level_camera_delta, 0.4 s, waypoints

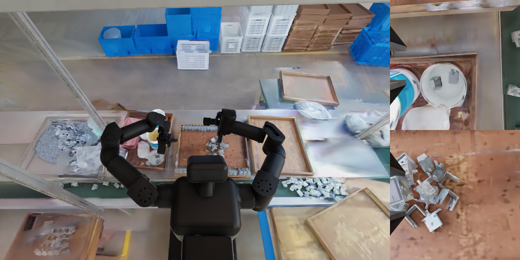R 139 1077 650, -10 98 -16, 10 17 98, 46. L -233 1085 611, -18 98 6, -98 -18 8, 39. Camera 1274, -2 83 56, 100 2 0

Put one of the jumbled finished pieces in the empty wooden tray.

R572448500510526492489 L500500500500500500499
